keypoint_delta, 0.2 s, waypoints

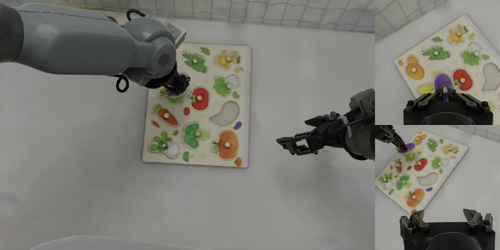R 218 977 301, -42 86 30, 81 20 55, 81. L -21 1019 422, 18 96 20, 79 -2 -61, 10. Camera 1086, 0 95 31, 100 0 0

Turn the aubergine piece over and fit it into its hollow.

R500500500504501502497499497 L535496487491501500508501489
